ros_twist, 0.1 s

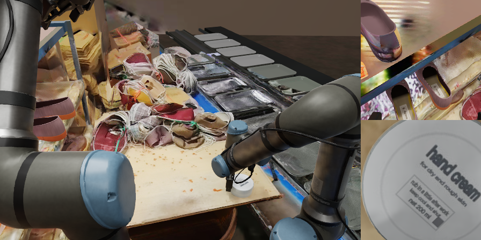R 408 -258 20, 0 0 -100, -94 35 0, 62. L 366 290 738, 44 56 -70, 79 -62 0, 88. Camera -417 72 910, 83 -11 -54, -14 -99 0

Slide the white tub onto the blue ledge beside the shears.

right_twist: {linear: {x: -0.004, y: -0.060, z: -0.002}, angular: {x: 0.01, y: 0.03, z: -0.25}}
right_gripper: {position: 0.062}
left_twist: {linear: {x: 0.000, y: 0.000, z: 0.000}, angular: {x: 0.00, y: 0.00, z: 0.00}}
left_gripper: {position: 0.088}
